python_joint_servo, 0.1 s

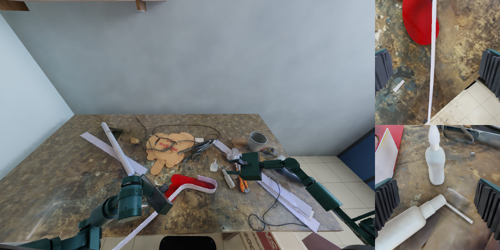R joints -96 56 93 -93 86 62 -70, 462 -252 83, 27 78 -57, 94 -33 -1, 70. L joints 63 103 -37 -110 -9 124 -34, 267 115 133, 18 -15 -97, -68 -74 -1, 80. Torso joints 213. Base. Camera 55 1 775, 75 1 -66, 1 -100 0
right.servo_j([-1.668, 0.977, 1.620, -1.630, 1.497, 1.081, -1.216])
right.gripper.move(0.070)
left.servo_j([1.097, 1.805, -0.638, -1.925, -0.160, 2.159, -0.590])
left.gripper.move(0.080)
torso.move(0.213)
base.move(0.000, 0.000, 0.000)

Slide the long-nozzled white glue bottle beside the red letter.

right.servo_j([-1.654, 0.980, 1.610, -1.614, 1.499, 1.087, -1.233])
right.gripper.move(0.053)
left.servo_j([1.094, 1.802, -0.635, -1.926, -0.165, 2.159, -0.594])
